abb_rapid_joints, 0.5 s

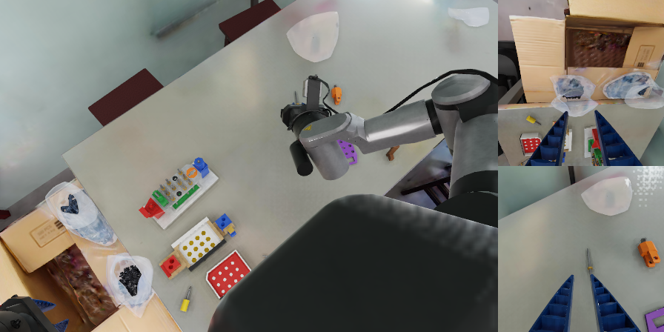R joints -37 -69 72 -101 3 67 34, 429 -428 79, 65 -45 -62, -61 -79 -7, 22. L joints -47 88 -51 -117 82 65 -48, 350 311 190, 15 -5 -99, 99 9 14, 35. Camera 142 -1 886, 28 -23 -93, -64 -76 0
T_ROB_R: MoveAbsJ [-36.7,-68.6,71.8,-101.3,3.0,67.5,33.9], vmax, fine, tool0;
T_ROB_R: g_MoveTo 21.9;
T_ROB_L: MoveAbsJ [-46.5,88.4,-50.9,-116.6,82.0,65.5,-47.8], vmax, fine, tool0;
T_ROB_L: g_MoveTo 34.7;

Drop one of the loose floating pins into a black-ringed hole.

T_ROB_R: MoveAbsJ [-34.2,-60.6,75.2,-89.3,12.3,66.4,36.6], vmax, fine, tool0;
T_ROB_R: g_MoveTo 20.9;
T_ROB_L: g_MoveTo 34.3;
